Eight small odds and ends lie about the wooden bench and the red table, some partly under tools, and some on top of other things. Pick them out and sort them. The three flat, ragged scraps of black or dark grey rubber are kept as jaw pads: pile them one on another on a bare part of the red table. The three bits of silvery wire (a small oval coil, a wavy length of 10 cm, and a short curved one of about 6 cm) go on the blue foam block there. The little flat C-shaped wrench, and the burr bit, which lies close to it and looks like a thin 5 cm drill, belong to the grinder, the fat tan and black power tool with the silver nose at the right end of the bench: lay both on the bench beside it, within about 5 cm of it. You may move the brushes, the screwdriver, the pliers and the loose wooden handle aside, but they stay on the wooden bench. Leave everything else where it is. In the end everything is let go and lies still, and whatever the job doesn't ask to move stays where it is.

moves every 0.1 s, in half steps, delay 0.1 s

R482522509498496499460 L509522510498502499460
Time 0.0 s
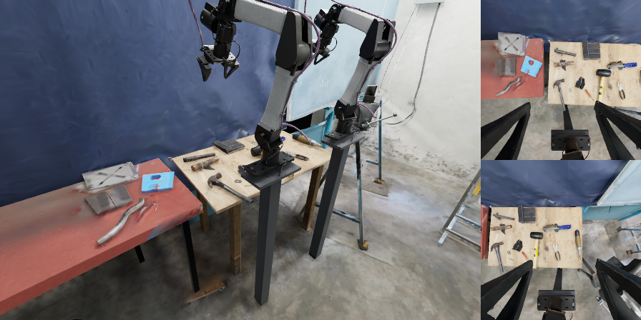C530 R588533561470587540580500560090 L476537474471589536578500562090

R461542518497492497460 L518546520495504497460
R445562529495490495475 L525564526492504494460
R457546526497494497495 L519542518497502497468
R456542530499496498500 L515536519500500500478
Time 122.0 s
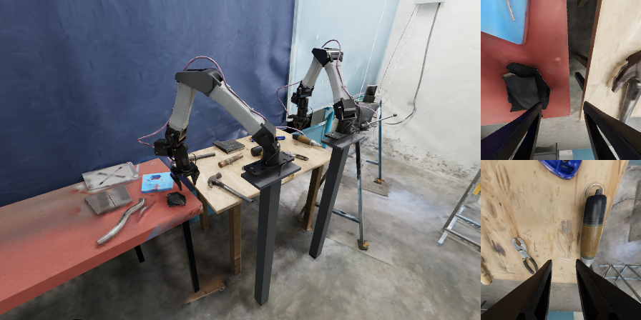C530 R593632580501600499576500565033 L444645447506600498583496556058

L521472558502488514500
L535474563501486512500
L527474555503490512500
L527476555503488512500
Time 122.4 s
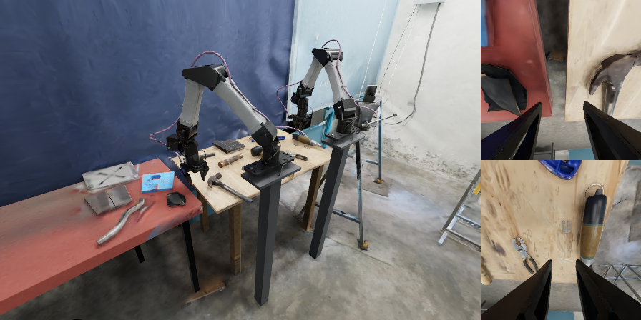C530 R593632580501600499576500565033 L453645455506600498581497558058

L529476556503486512500
L541476562503486512500
L529478556503488512500
L529478556503486512500
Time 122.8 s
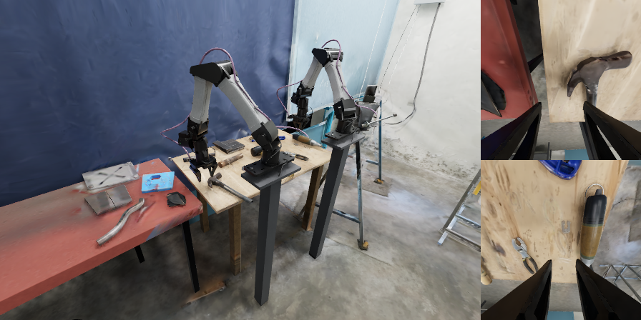C530 R593632580501600499576500565033 L462644462505600497580497560058

L530478560503486512500
L541478564503484510500
L533478555504488509500
L533480555504486509500
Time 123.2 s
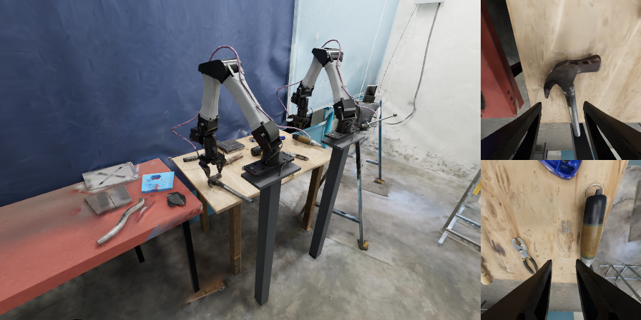C530 R593632580501600499576500565033 L470644470504600497578499562058

L537480556504484509500
L548480564504484509500
L537480556504488509500
L537480556504486509500
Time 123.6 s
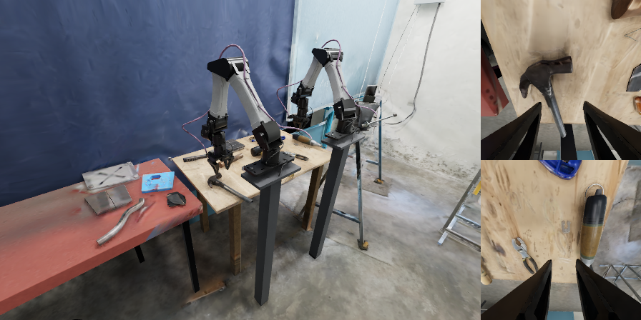C530 R593632580501600499576500565033 L479644477504600497576499565058

L538480558504484507500
L550480565504484507500
L540480558504486507500
L540480558504484507500
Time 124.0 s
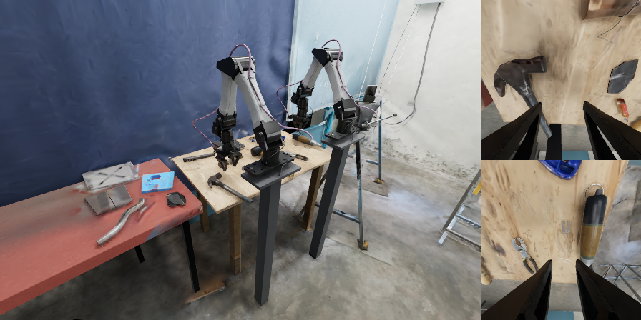C530 R593632580501600499576500565033 L488644484503600497575500567058

L541480562504484507500
L549480570504484507500
L542482557503488505500
L544490550501486504500
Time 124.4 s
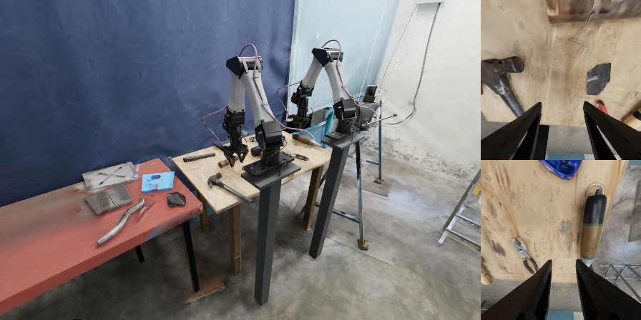C530 R593632580501600499576500565033 L495643491502600498572500569058

L547498544499484504500
L549502547499484504500
L537504532497488503500
L528510522497488503500
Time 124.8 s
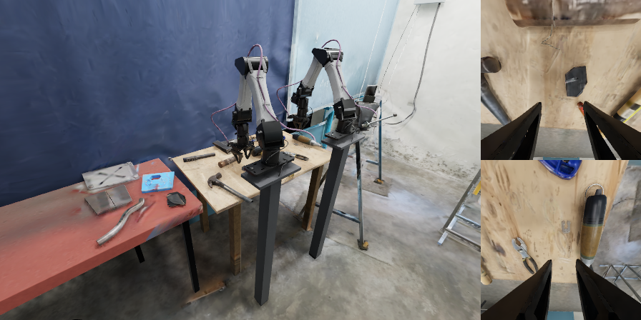C530 R593632580501600499576500565033 L505643501501600501570498571058

L519514516497488503500
L521516517497490503500
L522516519497494503500
L513508517499494504500
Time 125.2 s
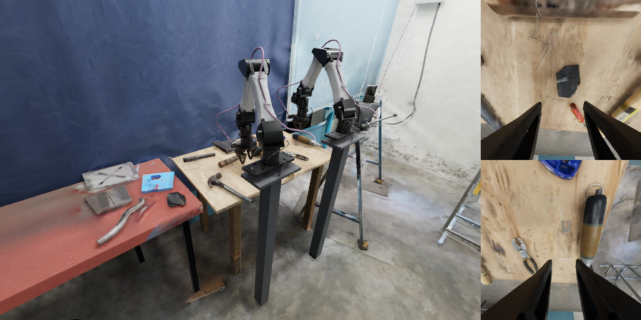C530 R593632580501600499576500565033 L509645503502600499567499574058

L505508513499494504500
L503510510499494504500
L503516512499496504500
L504516514
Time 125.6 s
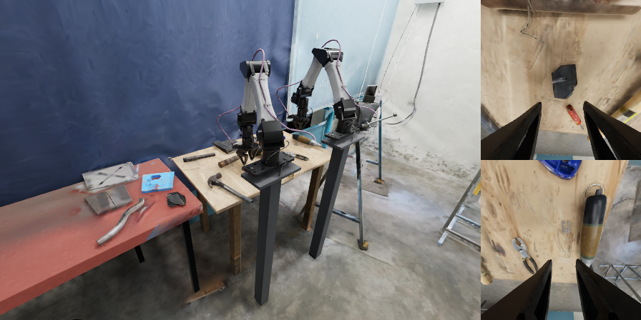C530 R593632580501600499576500565033 L510647504502600499566500575058

L504516514
L502510514502498506500
L499506513502498506500
L499500513
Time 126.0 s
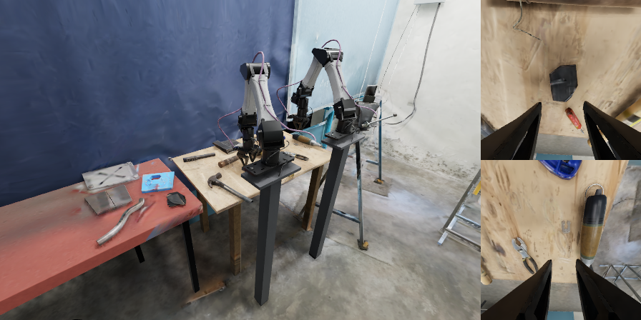C530 R593632580501600499576500565033 L511650504502600498565500576058

L497498513
L499498511
L497498511
L498500507
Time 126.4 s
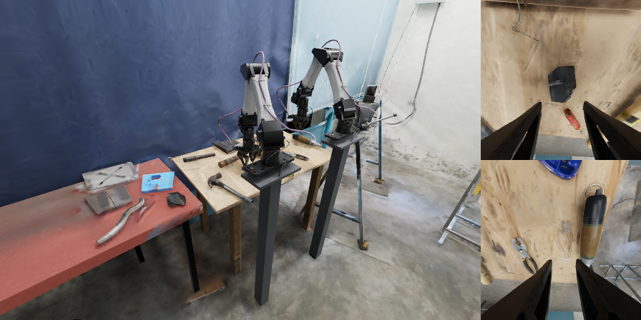C530 R593632580501600499576500565033 L511650505502600499565500576058

L497500503
hold
hold
hold
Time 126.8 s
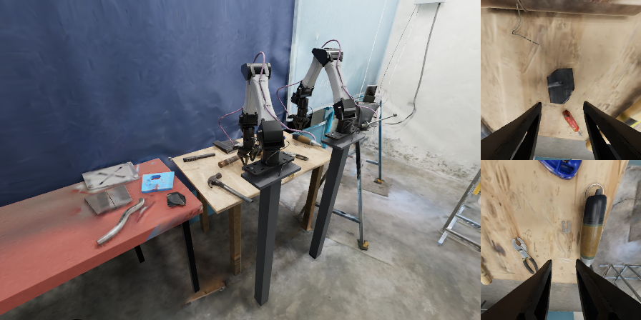C530 R593632580501600499576500565033 L511650506500600499565501576058

hold
hold
L499518498499498498500
L498530499
L498538499501496498500
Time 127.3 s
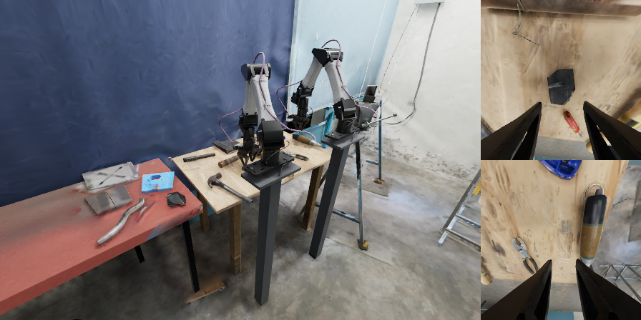C530 R593632580501600499576500565033 L511651506500600498565501576058

L496534501
L498518509504496499500
L497514513506496500500
L497512513506496500500
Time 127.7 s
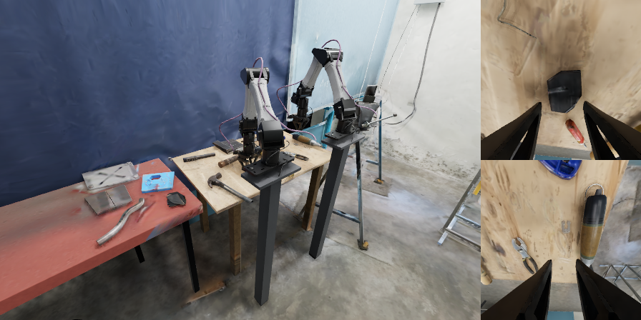C530 R593632580501600499576500565033 L511656504500600497564503577058

L498516507
L497520505
L497518505
L498514507
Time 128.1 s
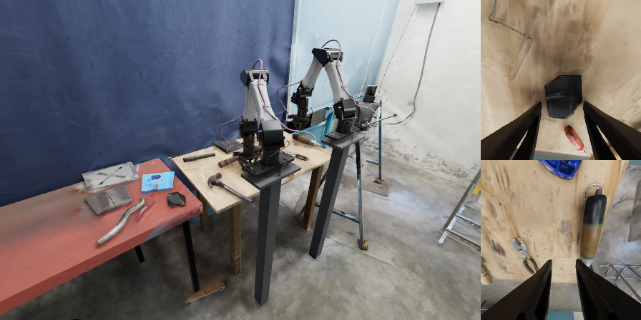C530 R593632580501600499576500565033 L511659505500600498563502578058

L498506507
L497506505
L497506505
L497506505
L497506505
L497506503
L499506502
L499506502
L499506502
L499506502
L501506502
L499506502
L499506502
L499506502
L501506502
L499506502502500499460
L499506502502500499460
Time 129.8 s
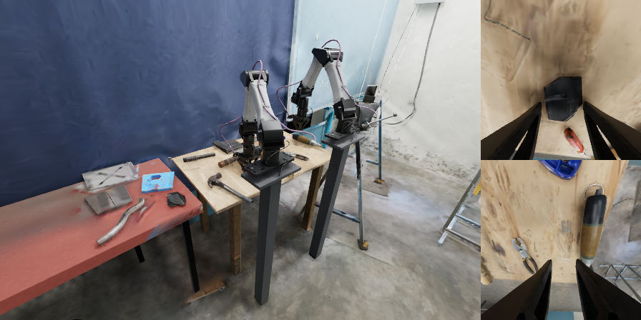C530 R593632580501600499576500565033 L511659505500600498563501578054

L499502498500500500460
L499502496498500501460
L499502496498500501460
L499482496
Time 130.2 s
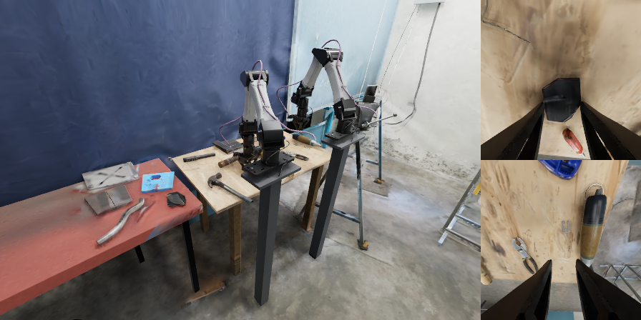C530 R593632580501600499576500565033 L511659506500600499563501578050

L499462498
L498448499
L498434499
L499438502
L497452505
L499468496
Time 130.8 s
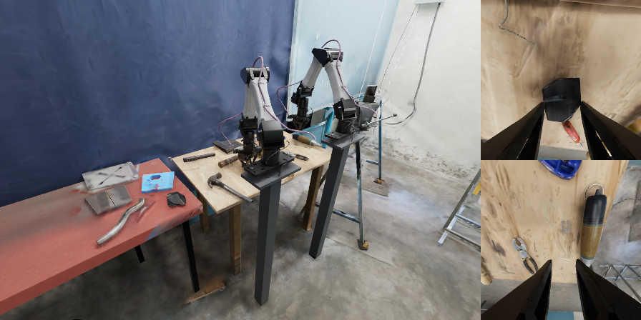C530 R593632580501600499576500565033 L511655506500600499563500578050

L500474492
L498474494
L499474496
L498476501
